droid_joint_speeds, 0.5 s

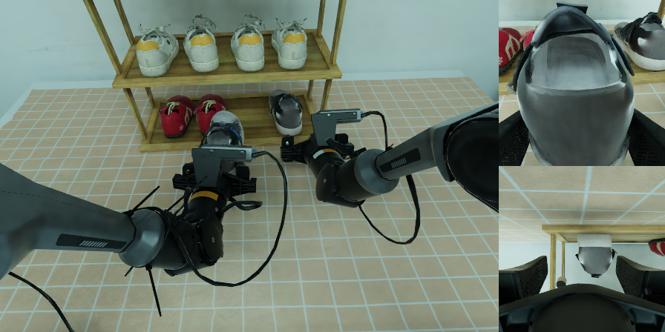R joints 26 119 -53 34 -42 -17, 485 -152 64, 92 4 -39, -4 100 0, 83. L joints -52 114 -51 -60 -53 27, 395 35 86, 95 -9 -31, -9 -100 0, 66. Camera 6 -25 496, 68 1 -73, -1 -100 -2

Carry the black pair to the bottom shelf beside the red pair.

[-0.48, -0.80, 0.68, -0.69, 0.13, 0.32, 0.10, 0.22, 0.45, -0.91, -0.15, 0.35, 0.48, 0.74]
